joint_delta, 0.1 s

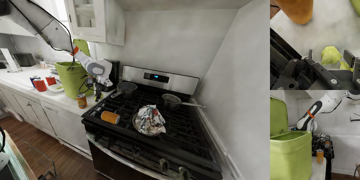R joints -3 20 -7 -114 15 120 19, 537 -44 22, -21 24 -95, 61 79 6, 73. Camera 139 -589 438, 82 37 -44, 46 -88 10

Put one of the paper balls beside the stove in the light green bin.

R502513501513499498505459
